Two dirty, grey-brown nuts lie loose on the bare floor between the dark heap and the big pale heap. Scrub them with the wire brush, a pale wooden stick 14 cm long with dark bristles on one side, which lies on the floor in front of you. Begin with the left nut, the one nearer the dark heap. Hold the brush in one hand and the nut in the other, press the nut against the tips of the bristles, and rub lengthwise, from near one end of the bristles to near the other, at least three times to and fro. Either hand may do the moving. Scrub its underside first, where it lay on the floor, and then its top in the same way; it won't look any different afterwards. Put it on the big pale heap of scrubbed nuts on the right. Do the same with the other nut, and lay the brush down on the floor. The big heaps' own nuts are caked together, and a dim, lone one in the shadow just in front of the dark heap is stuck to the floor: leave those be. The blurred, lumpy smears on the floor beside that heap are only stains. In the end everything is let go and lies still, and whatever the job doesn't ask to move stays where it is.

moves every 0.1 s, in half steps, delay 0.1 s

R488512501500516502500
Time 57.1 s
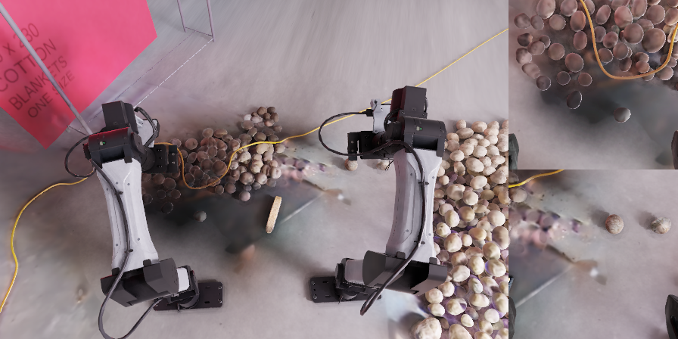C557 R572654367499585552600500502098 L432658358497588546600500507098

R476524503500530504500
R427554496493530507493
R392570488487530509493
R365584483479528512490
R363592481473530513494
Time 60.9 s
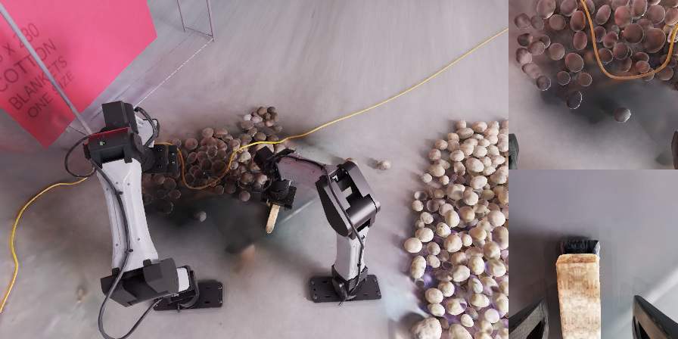C557 R516728360500600496596499471056 L432658358497588546600500507098

R498508520510500501500
R500504518510500499500
R500502516508500499500
R502500514508500499500
R501500512506500499500
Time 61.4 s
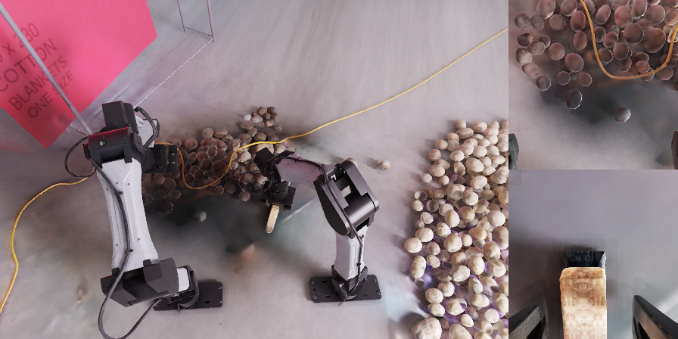C557 R515729361499600498596500471056 L432658358497588546600500507098

R501500510
R501500508
R500500504
hold
hold
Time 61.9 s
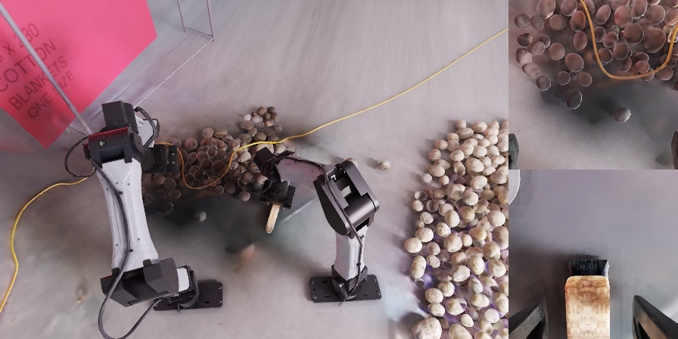C557 R515729362499600500596501471056 L432658358497588546600500507098

hold
hold
R500500500500500500460
R500500500500500500460
R500500500500500500464
R500500500500500500479
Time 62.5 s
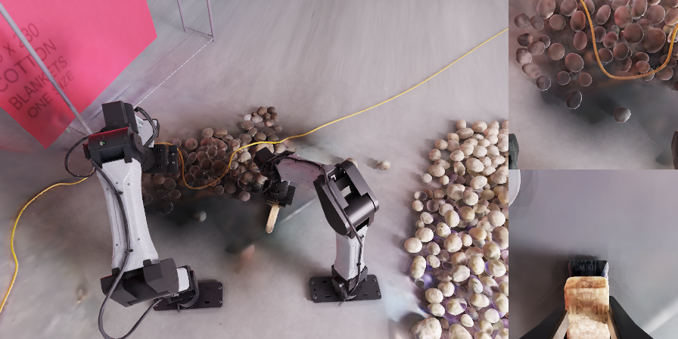C557 R515729362499600501596501471022 L432658358497588546600500507098

R500500500500500500479
R500500500500500500479
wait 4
R494478501498500504490
R488458501499502508490
R482416518511510529490 L520502502503486494500
R476378539526518551490 L541504506507474487500
R483358550540528570490 L589508506510474477494
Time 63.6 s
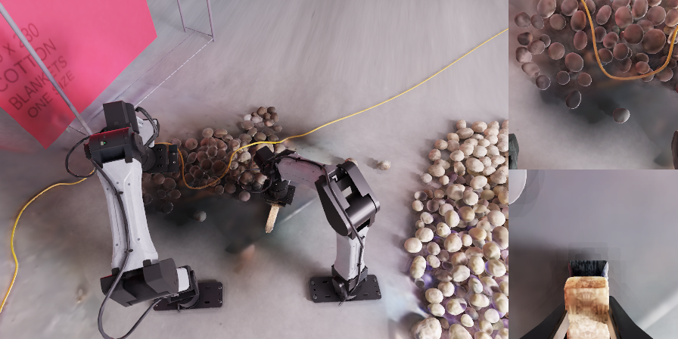C557 R514724364492600503595508469022 L435659358497589546599498510098

R494362551545534582490 L623508507513474468494
R499384544543534584490 L650506510517476458491
R497394549544532586490 L659506515519474450494
R496390559550530589490 L664502524521470437491
R499376566556530590490 L669494534524468427493
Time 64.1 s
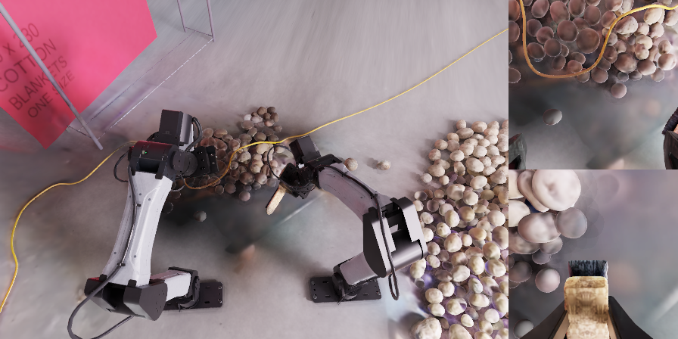C557 R521707370456583534569555454022 L467663358515584551596474514085

R506364572562530592490 L669486540525466413489
R510352573566528591490 L670476546527464400492
R522358570564526586490 L658468547528464388487
R531362565563524582490 L650458548531466380491
R537380562554520569490 L626454548531466378486
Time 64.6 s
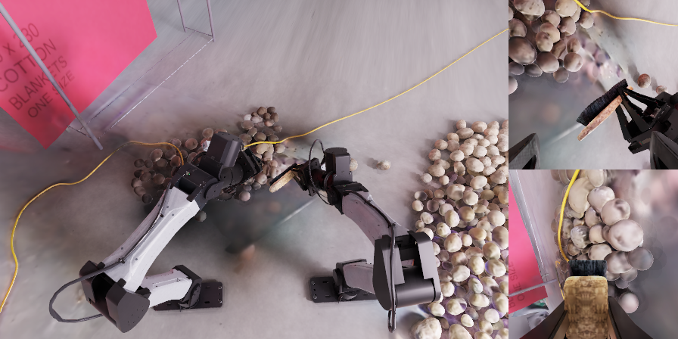C557 R528697379440549563527587458022 L497669361542567561572434522069

R538396556549516557490 L612448548531470378490
R532410551539510542490 L592468548524472393490
R525426542531506529490 L577490546518478407495
R511430525528500517490 L566504551513484434500
R499438512525496511490 L556508554509488455500
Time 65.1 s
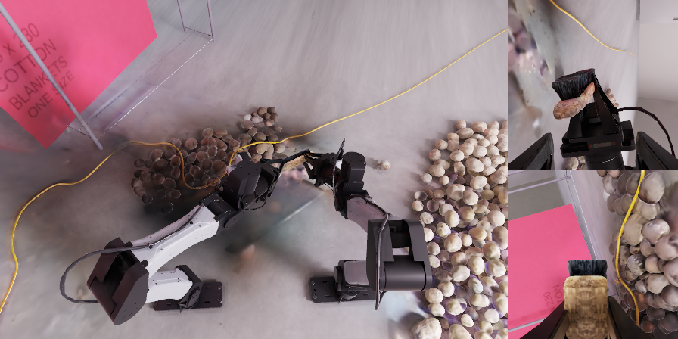C557 R537691389442523578495595468022 L518680368559533573520406527053

R495444507523494506490 L546482549511492469500
R494452505521494504490 L534472538512494479500
R494458503518494502490 L523460524512496483500
R494458503516494502490 L516454516513498487500
R496464502514496502490 L511460509511498489500
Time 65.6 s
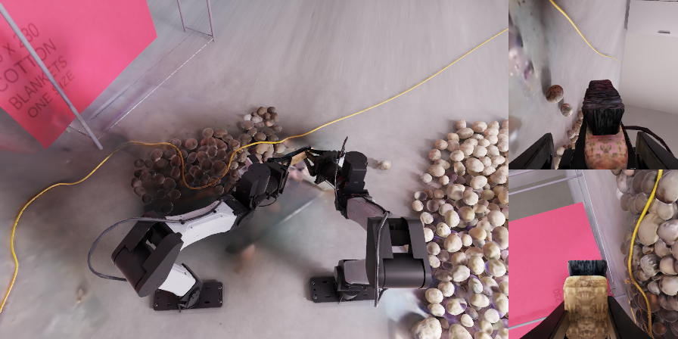C557 R536687389441518579493596472022 L523682374559527576510404526053

R498470502512496501490 L509468507509500493500
R500476504510498501490 L509472505507500493500
R500482504506500499490 L509474505507500493500
R500488502 L507478505506500495500
R500492502 L504486504
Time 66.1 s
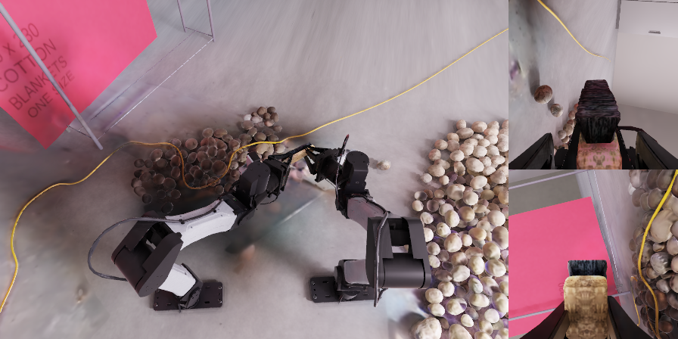C557 R536685390439514578493597477022 L524679375560523577507403524053

R500494502 L502496502
R500496500
L500504498
hold
hold
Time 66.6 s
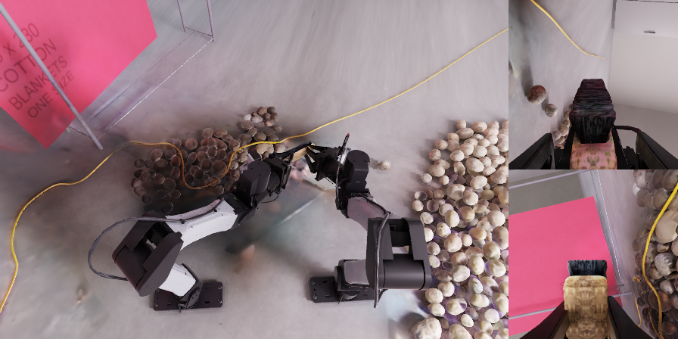C557 R536683390439513579493597478022 L524678375560522577506403522053

R500506500
R500504500
hold
hold
hold
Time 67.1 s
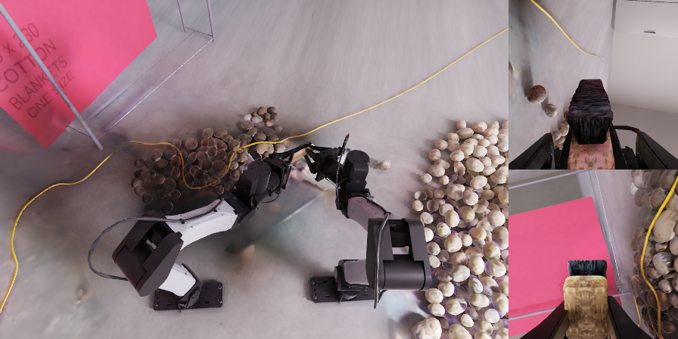C557 R536684390440514578493597477022 L524678375560522577506403522053

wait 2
L511504511
L525508523502500500500
L536512534
L540514536502500500500
L529502529502500498494
L521490522504500496494
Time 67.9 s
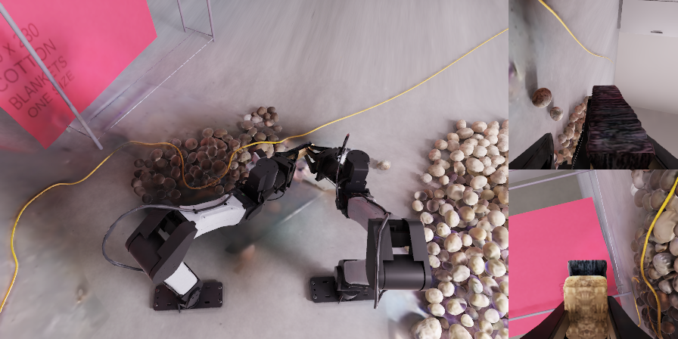C557 R536684390440514579493597477022 L529683379560525576508403525052

L511486513506500495460
L507488509504500496460
L505496506502500498471
L504504504500500500479
L504504504500500500479
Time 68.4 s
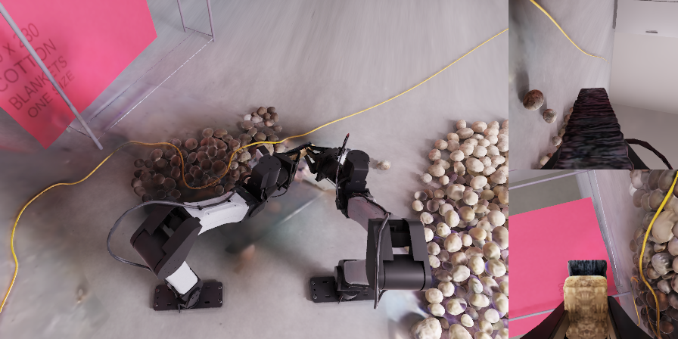C557 R536684390440515578493597476022 L531681381560522577507403523023

L504504504500500500479
R500498500502500502527 L502504504
R500498500502500502527 L502504504
R500498500500500502522
R498506498 L500492502
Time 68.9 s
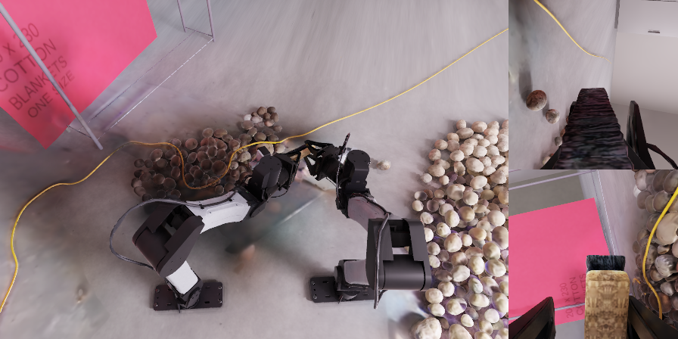C557 R536683390440513579493597479048 L531682382560523577508403523023

R498508498 L500488500
R500508498 L500490500
R513528476495492490500 L498490500
R527546457492484483500 L498490500
R575558453498494460500 L498492500
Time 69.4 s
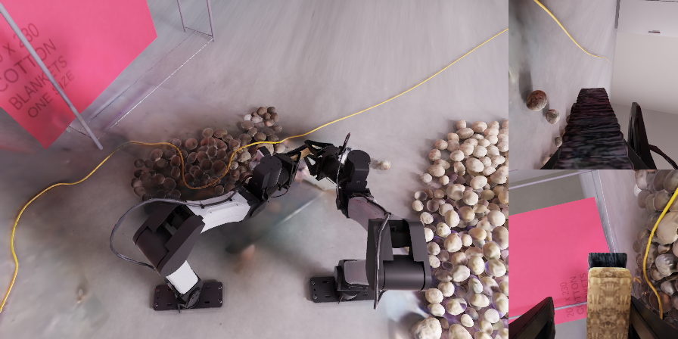C557 R538683389440514579495598479048 L531682382560523577507403523023

R612568455502504441500 L500492500
R618568471505510421508 L511464507533506510490
R605566482506510409508 L524436513565514521490
R588560498509508400508 L538440518593520536490
R587552508513510396500 L546460519606524551490
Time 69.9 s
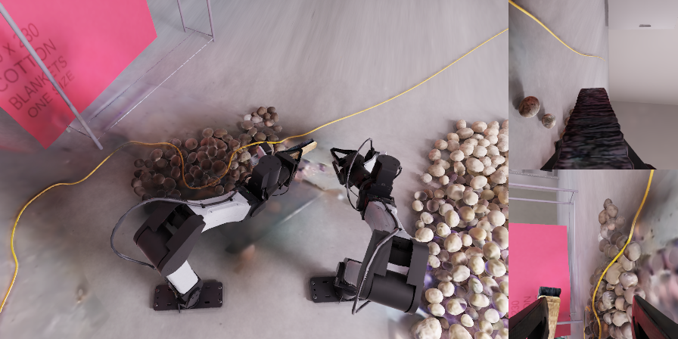C557 R560689386456528585530594484056 L533678383561514578513401508023

R588550514514516392506 L548486515613524560490
R589548520514518392505 L545490511620526565490
R587546525514522392507 L541484510626528565490
R583548525516524392500 L534480512628528564490
R572558518515526396505 L533484510628530564490
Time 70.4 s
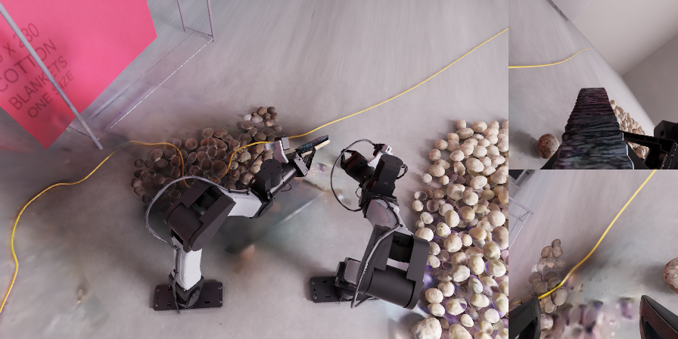C557 R577695390489536593582556488067 L543680388574492567546433442023

R558560514515524400500 L535494508626532567490
R543572507508520413500 L535504510622530565490
R532576502504516425500 L534512514616530564490
R520572496498512446500 L530510519603526555490
R509566489496508462500 L528510521588522549490
